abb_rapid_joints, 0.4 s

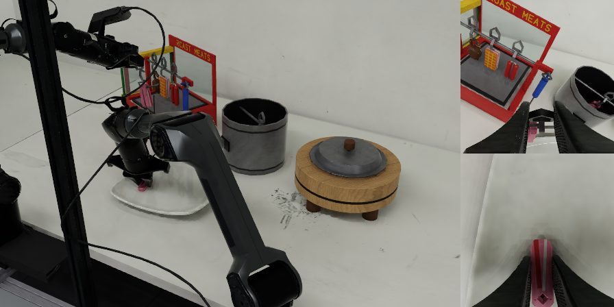R joints 64 138 -111 -25 52 60, 292 160 21, 40 13 -91, 30 -95 0, 17. L joints -9 70 -54 -12 18 -8, 380 231 278, 86 -18 -48, -2 -95 32, 21. Camera -546 -541 711, 76 42 -50, 49 -87 0
T_ROB_R: MoveAbsJ [63.6,137.7,-110.7,-24.9,52.5,60.5], vmax, fine, tool0;
T_ROB_R: g_MoveTo 17.1;
T_ROB_L: MoveAbsJ [-9.4,69.6,-54.3,-12.1,17.6,-8.2], vmax, fine, tool0;
T_ROB_L: g_MoveTo 20.7;

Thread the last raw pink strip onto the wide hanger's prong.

T_ROB_R: MoveAbsJ [63.7,136.7,-111.6,-24.3,54.3,59.6], vmax, fine, tool0;
T_ROB_R: g_MoveTo 0.0;
T_ROB_L: g_MoveTo 0.0;
